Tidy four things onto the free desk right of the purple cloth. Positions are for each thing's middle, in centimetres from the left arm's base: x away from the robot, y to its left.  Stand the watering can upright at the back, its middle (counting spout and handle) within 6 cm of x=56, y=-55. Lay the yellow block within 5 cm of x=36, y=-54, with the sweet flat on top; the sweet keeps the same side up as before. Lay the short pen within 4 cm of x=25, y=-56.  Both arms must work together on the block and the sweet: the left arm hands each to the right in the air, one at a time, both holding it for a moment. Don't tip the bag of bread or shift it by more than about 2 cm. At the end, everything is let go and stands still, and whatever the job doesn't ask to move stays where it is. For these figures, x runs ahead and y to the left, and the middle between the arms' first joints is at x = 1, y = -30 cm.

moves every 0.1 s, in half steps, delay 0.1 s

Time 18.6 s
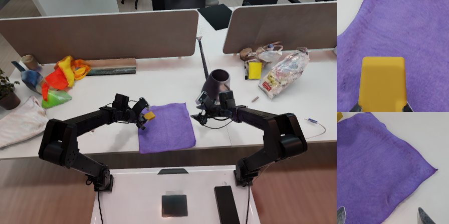C556 R527692379420549534543506590068 L471700369556577531548501412033

R427520441521424519500 L624494470506572498490
R422508462515434515500 L603494475506560496490
R423502480510448510500 L581494478506548496490
R454496492506472506500 L543494490504526498490
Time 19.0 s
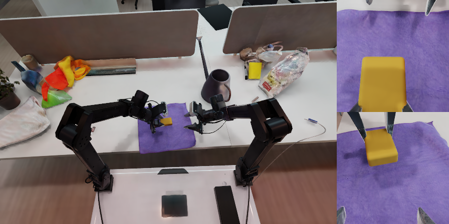C556 R515696370409541505506502600068 L487701366564576510514501401033

R484492493504488504500 L518490499504512498490
R498490500 L506490502
R498490502 L506490504
R498488502 L506490504
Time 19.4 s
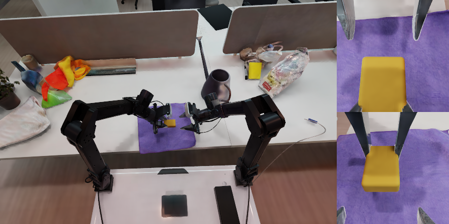C556 R511696369409541498498500600068 L490701365564577505506501400033

R498490500 L506490504
R498492500 L506490504
R498494502 L506492504
R500496502 L504496502
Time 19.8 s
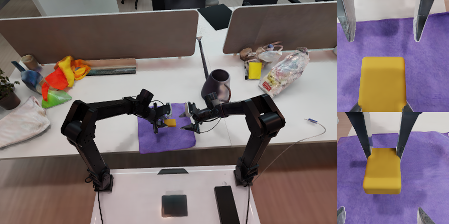C556 R511696369408540497497500600068 L490701366565576505506502400033

hold
hold
hold
hold
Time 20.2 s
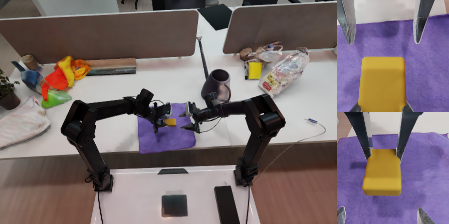C556 R511695369408539498497500600068 L491700366565576505505503400033

R482498497
R464498494
R458500496
R464504502
R472508505
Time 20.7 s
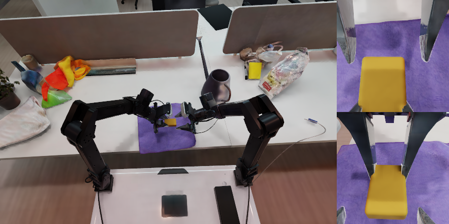C556 R505694368408538496495499600068 L491700366565576506505503400033

R476506505
R486506507500504498460
R496506506500504498460
R500506506500504498460
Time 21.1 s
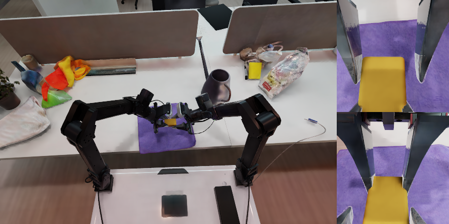C556 R501694368408538497496499600045 L491700366565576505505502400033

R500506502498502498465 L498500504
R500506502498502498468 L498500504
R500506502498502498468
R500506502500502498468
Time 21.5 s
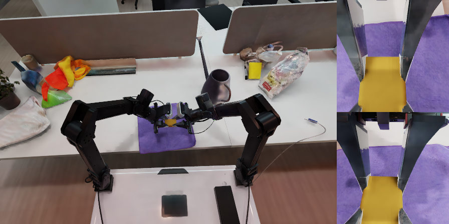C556 R501694368408538497496499600033 L491700365565576505505502400033

R500504502
R502504502
R502504500
R502504500
R502504502
R502504500
R502504500
hold
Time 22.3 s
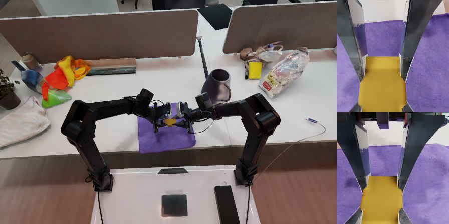C556 R501694368408539498497498600033 L491701366565576505505503400033

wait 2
L500498500500500500524
L500498500500500500524
L500498500500500498519
R494488500502496506490 L500504496
R494486500502496506490 L500504494
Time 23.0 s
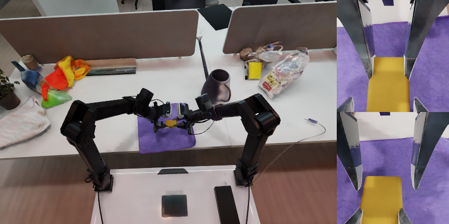C556 R501697368409541499499500600033 L491700367565575507506504400055

R494486500502496506490 L500502494
R496490500 L500502496
R524494503502504502490 L480482495
R552494504502508500490 L460460494500500500500
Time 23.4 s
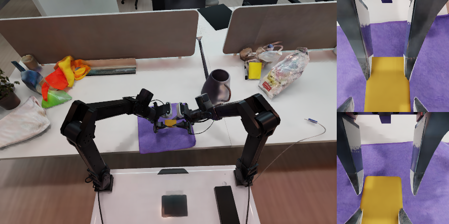C556 R501695368408540498498500600033 L490700366565575506506503400055

R589498514502528500490 L418462490500484502500
R613504519500544500490 L388474487498470502500
R615508531500560500490 L369498482496456502500
R608510543502570500490 L365512482496448500500
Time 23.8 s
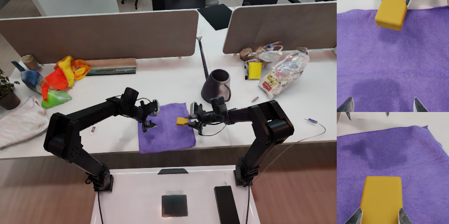C556 R522696372411539522524500597033 L471693363563575518523504403055

R604512547502576500490 L367520484496444500475
R606510549500578500490 L366518488498442500475
R608508551500578500490 L364518488500442500486
R610510549502578500490 L365518484498442500500
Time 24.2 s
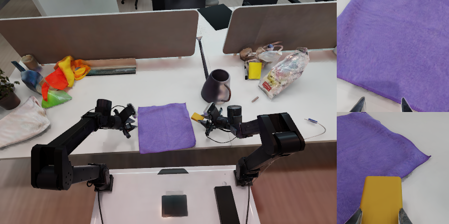C556 R542698380431540560565500576033 L446696358551575541559504419031

R604528549502574500490 L367518480496444500500
R598542549502570500490 L369518480496446500500
R562546537504548500490 L369520478498448500500
R531540527506526498490 L367518478498448498500
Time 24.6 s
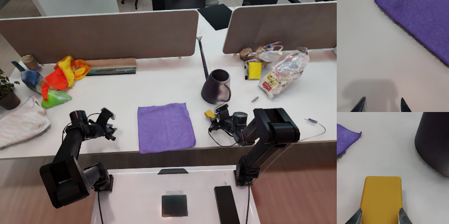C556 R558706386457541580588501547033 L425699354534576556583503445031

R511526519508510498490 L369518478498448498500
R507516514506506498490 L371516480500448500500
R508514504500506498490 L392510487502458502500
R510514498496506498490 L412506492502468500500
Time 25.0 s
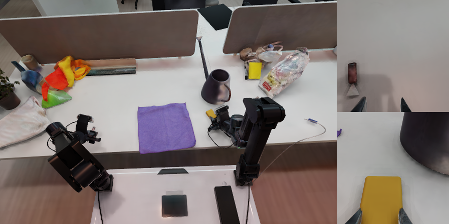C556 R559710390461537584591499542033 L402702349513577563597502478031

R510514496496506498490 L452502498502482500500
R508512496496506498490 L482500501502494500500
R508512496494506498490
R508512496494506498490
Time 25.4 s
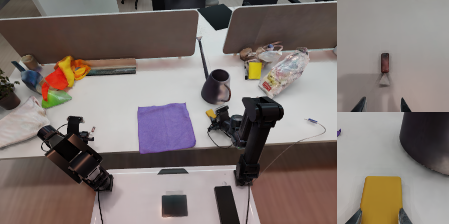C556 R559710390461536585591499542033 L395703349506576565599503488031

R508512494494504498490
R508510496496504498490
R506510494496504498490
R506510496496504498490
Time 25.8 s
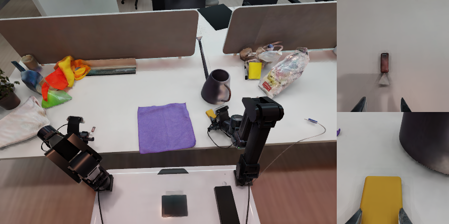C556 R559710390462537585591499542033 L395703349506576565599502488031

R506508498
R506508498
R506508496
R506506498
R506506498496502498526 L501514518
R506508498496502498526 L500526536
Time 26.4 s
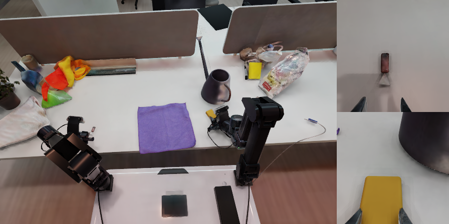C556 R560711390462538585591499541037 L395704350507576565599502488031

R504506498498502498521 L498548544
L496562546
R503486488502498502500 L495554532498494502500
R505472476 L493538518500494504500
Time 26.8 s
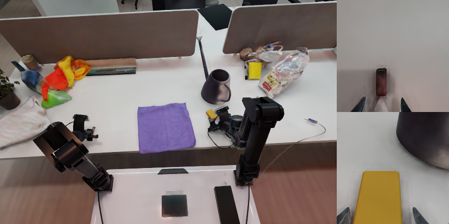C556 R561711389464540585592498539058 L396713358508576565599501487031

R510452462504494502500 L494528508
R510432458508492502500 L496526506
R504432462510490502500 L496516502
R500446464508488504500 L498510498
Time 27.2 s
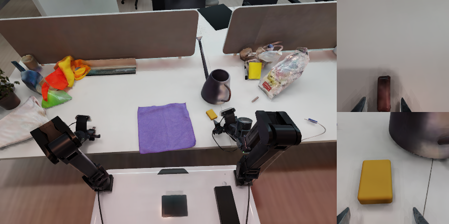C556 R566705381467541585593498536058 L395717360507575566599502488031

R491466480506488504500 L500510492496498502469
R484476495508488502500 L500510492496498500469
R484476507510490502500 L498510492494496502483
R485472511514490503500 L498510492494496502489
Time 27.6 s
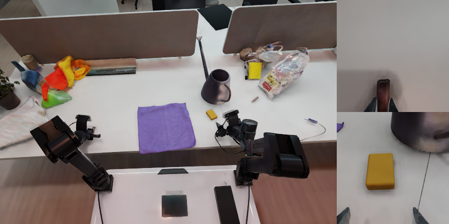C556 R567703376467543584593500537058 L395717360507574567599502487011

R485470511514490503500 L496510492494496502489
R485468513516490503500 L498508492494498502489
R490474510512492501500 L498508492
R494484508508494500500 L498508492
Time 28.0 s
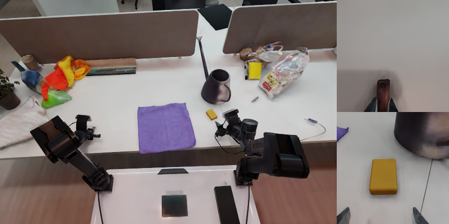C556 R566701377464540584592500539058 L395717360507574567599502488011

R496494504 L498508492
R498498502 L498508492
L498508492
L498508492
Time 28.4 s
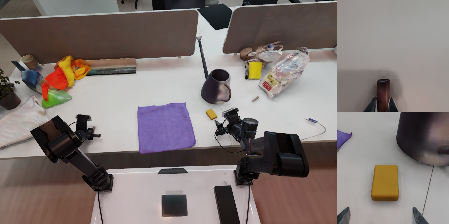C556 R565700378462538584591499541058 L395717360507574567599502488011

L498508492
L498508492
R478498497500486500474 L498482492498498500490
R456496492500472500474 L500456494502500500490
R425494487500450500486 L528424493504512498490
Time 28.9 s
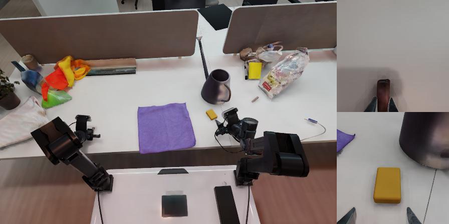C556 R563699378458537583589498546040 L395715359505576565599503489011

R405494482498438500500 L552404496506524498490
R395490477498430500500 L600430501504540494490
R393492475498428500500 L636462504502552492490
R393494473498428500500 L648476505502556494490
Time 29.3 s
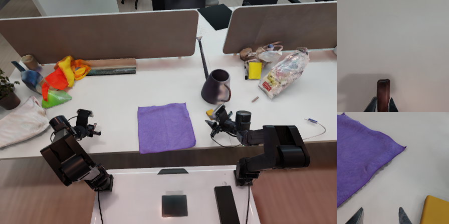C556 R542696375426536556560498580033 L408702358517576563595503470011

R395494473498428502500 L646474507504556494490
R393498473498428502500 L644478507504556496490
R391502471498430500500 L640480508504554496490
R407510472496442500500 L638482510504552496490
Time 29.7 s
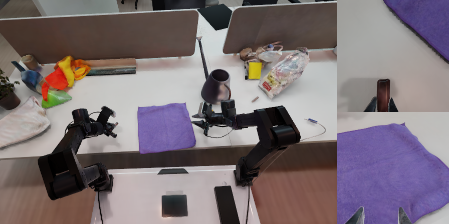C556 R523694373409536522523498597033 L430701359537576553580502440011

R425514477496454500500 L638482512506550496490
R461512482496474500500 L640484512506550496490
R487504485496490500500 L639484514506552494490
R500500490 L640488512504552494490
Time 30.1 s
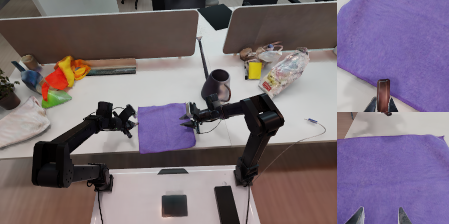C556 R511696370407536499498498600033 L454700361553577537555502417011

R500500492 L642490513504552494490
R500500492 L640490510506552494490
R500500492 L640490508506554492490
R500498494 L616490505504546492490
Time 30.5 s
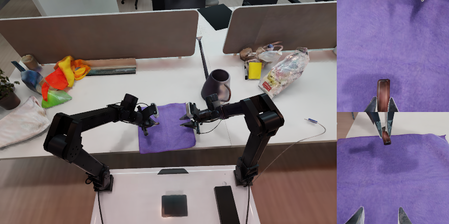C556 R511696369407536499498499600033 L478701364561577517525502403011

R500498496 L594490498502538492490
L552488494500522492490
L524486495500512492490
L510484496500506492490
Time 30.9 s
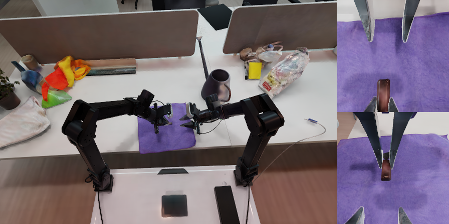C556 R511696369407536498498500600033 L491702366564577507507503400011

L510484498500504492490
L510484496500504492490
L510484496500504492490
L510486498500504492490
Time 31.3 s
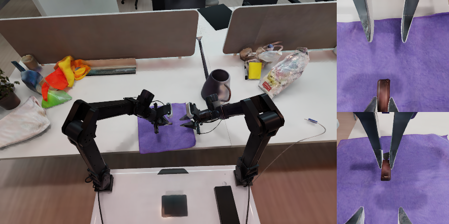C556 R511696369407536498498500600033 L491702366565576506506502400011

L506488500502502494490
L504492502
hold
hold
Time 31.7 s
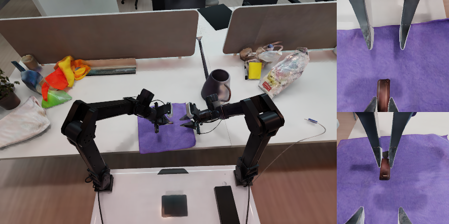C556 R511696369407536498498500600033 L492700366567574506505503400011

hold
R480498499
R462494498
R456496502
R460502508
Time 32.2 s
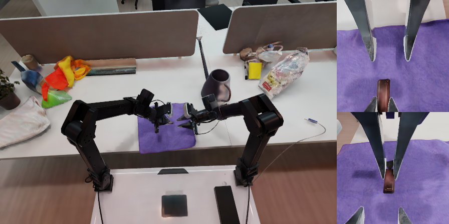C556 R506695367406535496496500600033 L492700366567574506505503400011

R468506509
R476504509
R488504509502504498468
R496504510502504498468
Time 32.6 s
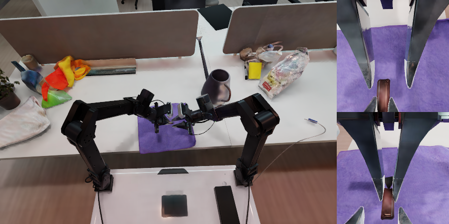C556 R501695367406535496496499600026 L492700366567574506505503400011

R500506508500502498482
R500504504498502500490
R500504502498502500490
R500504502498502500490
